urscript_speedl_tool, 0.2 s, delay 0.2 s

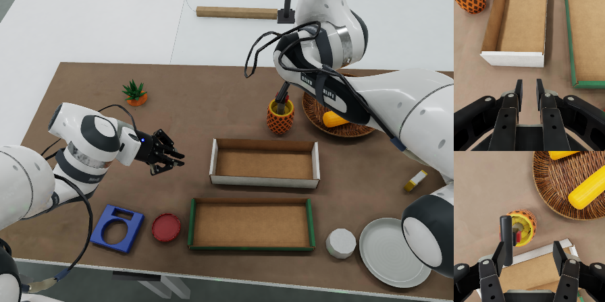R 159 726 664, -1 98 18, 89 9 -45, 62. L -188 827 484, 65 76 10, 1 12 -99, 20. Camera 949, -5 85 52, 100 6 0

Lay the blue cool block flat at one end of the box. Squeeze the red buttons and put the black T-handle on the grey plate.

speedl(in_tool([-0.017, -0.027, 0.006, -0.03, 0.03, 0.00]), a=5) # right
rq_move(73) # right
speedl(in_tool([-0.065, 0.059, -0.028, -0.08, -0.16, 0.09]), a=5) # left
rq_move(197) # left
